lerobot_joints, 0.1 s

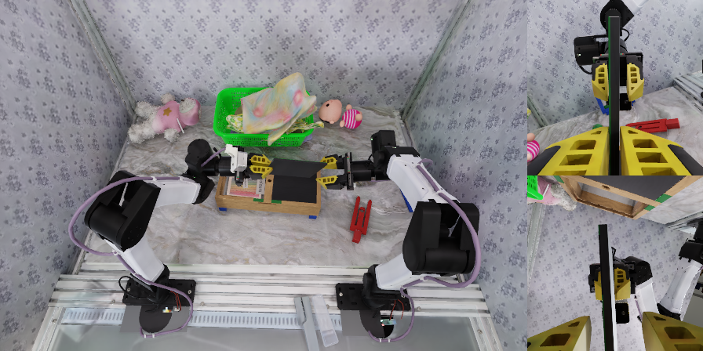R joints -2 86 61 -51 -75 86, 283 -146 211, 10 96 -28, -95 1 -30, 30. L joints -28 97 44 63 66 10, 281 -8 241, -4 -100 6, -94 2 -33, 6. Camera -171 -8 869, 56 2 -83, 3 -100 -1
{"right_j1.pos": -1.6, "right_j2.pos": 86.3, "right_j3.pos": 61.1, "right_j4.pos": -51.3, "right_j5.pos": -74.6, "right_j6.pos": 85.8, "right_grip.pos": 32, "left_j1.pos": -28.2, "left_j2.pos": 97.0, "left_j3.pos": 44.0, "left_j4.pos": 63.3, "left_j5.pos": 66.1, "left_j6.pos": 10.0, "left_grip.pos": 6}

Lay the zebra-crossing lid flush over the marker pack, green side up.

{"right_j1.pos": 0.2, "right_j2.pos": 83.6, "right_j3.pos": 59.5, "right_j4.pos": -42.7, "right_j5.pos": -74.0, "right_j6.pos": 94.0, "right_grip.pos": 33, "left_j1.pos": -28.2, "left_j2.pos": 97.0, "left_j3.pos": 44.0, "left_j4.pos": 63.3, "left_j5.pos": 66.1, "left_j6.pos": 10.0, "left_grip.pos": 0}
